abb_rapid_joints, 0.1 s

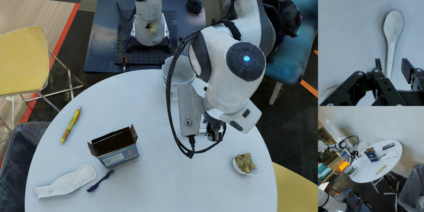R joints 17 12 1 -114 1 125 -75, 558 190 68, -2 -1 -100, -100 -3 2, 36. Camera 814 39 725, -45 0 -89, 0 100 0
MoveAbsJ [17.4,12.2,1.4,-113.6,0.6,124.9,-75.1], vmax, fine, tool0;
g_MoveTo 36.3;

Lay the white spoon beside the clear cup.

MoveAbsJ [17.3,9.3,1.4,-118.0,0.5,127.8,-75.4], vmax, fine, tool0;
